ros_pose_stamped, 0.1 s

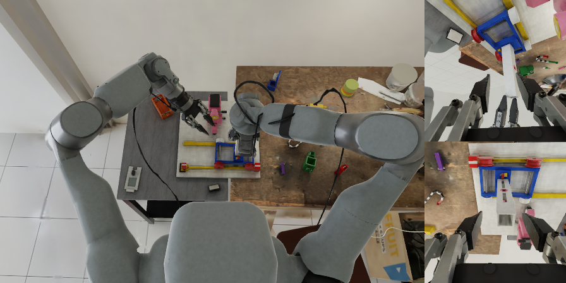R 452 -86 211, 25 -1 -97, 1 100 -1, 59. L 498 29 197, -37 -61 -70, 86 -51 0, 36. Camera -7 4 1229, 40 2 -91, 1 -100 -1
right_pose: {position: {x: 0.4519, y: -0.0862, z: 0.2110}, orientation: {x: 0.004, y: 0.992, z: -0.003, w: 0.128}}
right_gripper: {position: 0.0591}
left_pose: {position: {x: 0.4980, y: 0.0294, z: 0.1966}, orientation: {x: 0.801, y: 0.457, z: -0.338, w: 0.190}}
left_gripper: {position: 0.0358}

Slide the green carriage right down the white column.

right_pose: {position: {x: 0.4456, y: -0.1054, z: 0.2265}, orientation: {x: 0.017, y: 0.987, z: -0.004, w: 0.159}}
right_gripper: {position: 0.0601}
left_pose: {position: {x: 0.4980, y: 0.0298, z: 0.1967}, orientation: {x: 0.801, y: 0.457, z: -0.338, w: 0.190}}
left_gripper: {position: 0.0365}
